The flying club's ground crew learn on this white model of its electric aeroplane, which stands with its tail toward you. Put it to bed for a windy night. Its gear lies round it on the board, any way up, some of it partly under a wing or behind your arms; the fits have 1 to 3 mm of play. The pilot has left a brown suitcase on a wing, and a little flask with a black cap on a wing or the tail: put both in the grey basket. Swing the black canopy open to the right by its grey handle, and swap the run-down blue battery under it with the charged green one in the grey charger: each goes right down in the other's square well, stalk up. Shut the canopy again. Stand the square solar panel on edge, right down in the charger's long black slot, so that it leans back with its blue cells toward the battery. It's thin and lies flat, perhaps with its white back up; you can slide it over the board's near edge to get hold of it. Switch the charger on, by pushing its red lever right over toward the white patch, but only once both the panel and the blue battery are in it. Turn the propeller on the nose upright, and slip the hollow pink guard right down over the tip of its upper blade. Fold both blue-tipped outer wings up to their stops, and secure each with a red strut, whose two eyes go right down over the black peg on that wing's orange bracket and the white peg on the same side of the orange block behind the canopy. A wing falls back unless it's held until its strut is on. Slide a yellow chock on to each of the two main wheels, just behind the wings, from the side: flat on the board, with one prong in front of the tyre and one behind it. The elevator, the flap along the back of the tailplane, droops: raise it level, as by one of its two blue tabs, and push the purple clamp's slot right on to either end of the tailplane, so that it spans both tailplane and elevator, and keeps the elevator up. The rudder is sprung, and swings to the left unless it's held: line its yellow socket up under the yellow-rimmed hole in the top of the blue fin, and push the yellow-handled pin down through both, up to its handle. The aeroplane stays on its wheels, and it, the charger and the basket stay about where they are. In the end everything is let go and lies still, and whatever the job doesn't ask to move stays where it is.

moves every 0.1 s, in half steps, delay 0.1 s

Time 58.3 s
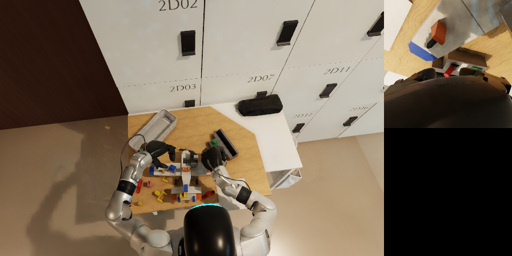C562 R522755349532587537425500566034e561728292 L473741339542586472556499583024e437711285

R499494504
R501496503
hold
hold
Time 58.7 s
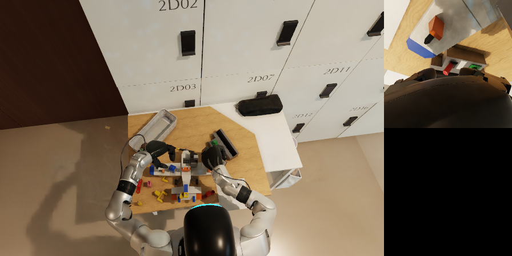C562 R522754350532587537425499567034e560727293 L473741339542586472556499583024e437711285

hold
R496502521
R492502545
R494508565
R496512572496504499500
R497516570493504500500
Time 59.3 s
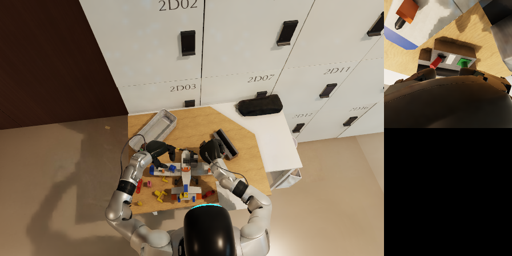C562 R520753358531587539425497566034e556726297 L473741339542586472556499583024e437711285

R498516561494504498500
R503516547
R506526530
R510532518
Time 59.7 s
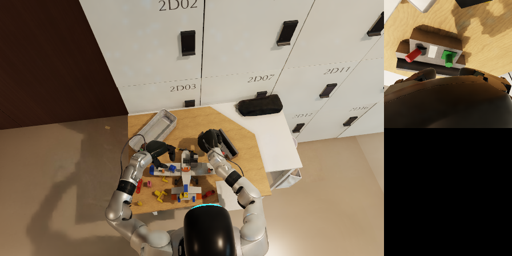C562 R519754368532587538426498567034e547723302 L473741339542586472556499583024e437711285

R508530510
R506522509
R504518505
R502518504
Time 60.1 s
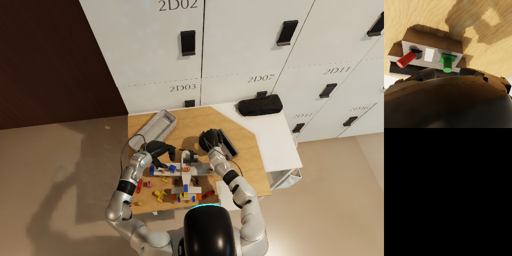C562 R520759370532587537426499567034e543722302 L473741339542586472556499583024e437711285

R502516504
R502516504
R502514504
R502508501
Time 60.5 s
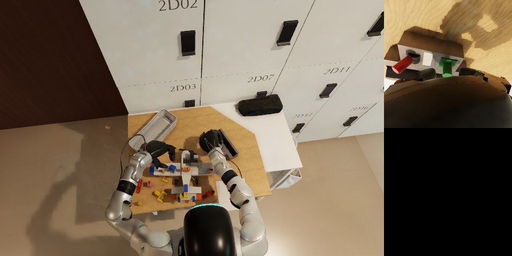C562 R521762371532587537426499567034e541722302 L473741339542586472556499583024e437711285

hold
hold
hold
R500500500500498500464
